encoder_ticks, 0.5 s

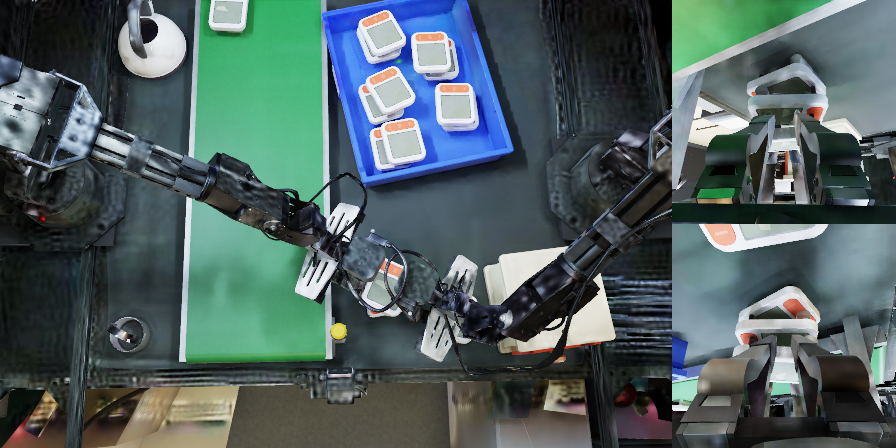R joints 45 10 26 -46 50 101, -201 -111 81, 24 53 -82, -90 43 1, 11. L joints -14 18 16 -26 18 33, -162 -37 80, -30 -57 -76, 89 -46 0, 14. Camera -304 11 989, 24 -1 -97, -2 -100 0
2556,2160,2341,1522,2619,3192,11,1888,2253,2232,1755,2248,2429,14

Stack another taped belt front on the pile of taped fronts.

2573,2126,2341,1542,2654,3169,11,1891,2204,2261,1801,2269,2379,14
